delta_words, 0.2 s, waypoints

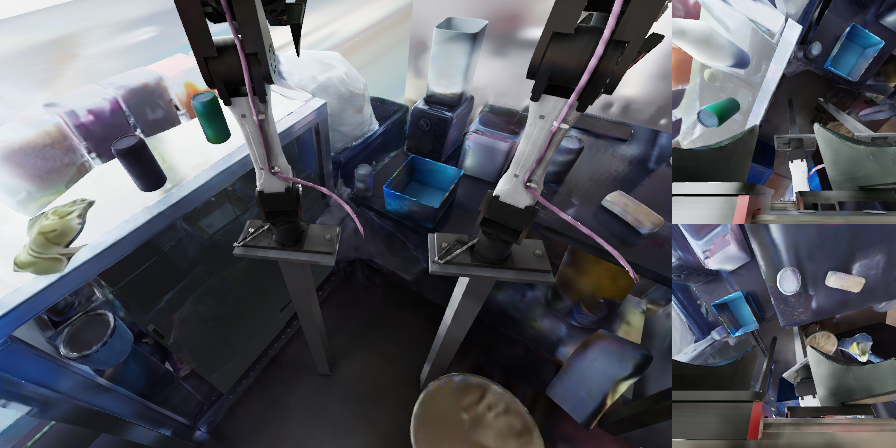R 451 313 615, 28 93 24, 55 5 -84, 78. L -142 240 726, 7 89 44, 99 1 -17, 87. Camera 818, -6 74 67, 100 7 0

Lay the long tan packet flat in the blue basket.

R right 26 down 22 near 10 tipnear 1 cw 15 tipleft 1 close 1
